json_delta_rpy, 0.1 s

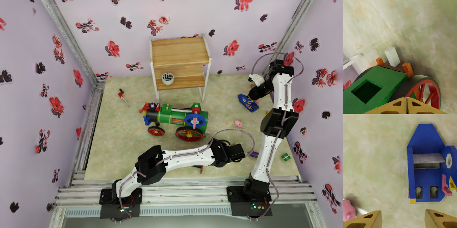R 487 -409 137, 22 17 -96, 52 -86 -3, 35. L 211 -140 118, 66 -6 -75, -65 46 -61, 0. Camera -129 44 961, 53 1 -85, -1 -100 -2

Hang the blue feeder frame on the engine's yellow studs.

{"right": {"position": {"x": -0.5, "y": 0.0, "z": -0.3}, "grip": 0.38}}
